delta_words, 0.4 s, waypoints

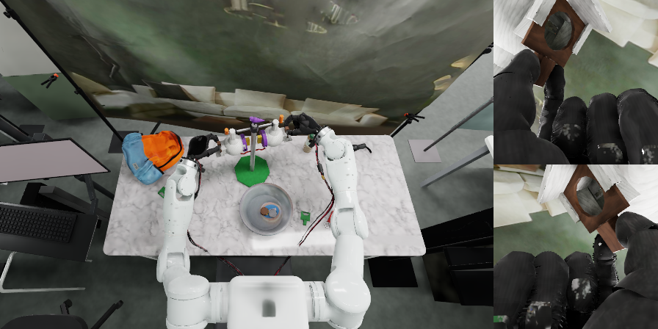R 176 929 620, -91 34 -23, 24 0 -97, 12, tips -16 -155 178, -14 -165 171, -14 -128 91, -2 -131 77, 6 -133 70. L -118 932 544, 93 28 23, -24 -1 97, 12, tips -25 153 192, -10 160 186, -29 126 96, -17 127 82, -2 122 75. Camera 1313, 0 90 43, 100 0 0

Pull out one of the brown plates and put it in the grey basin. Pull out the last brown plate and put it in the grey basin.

R up 48 near 3 close 12r500500500 L right 0 close 12t500500500
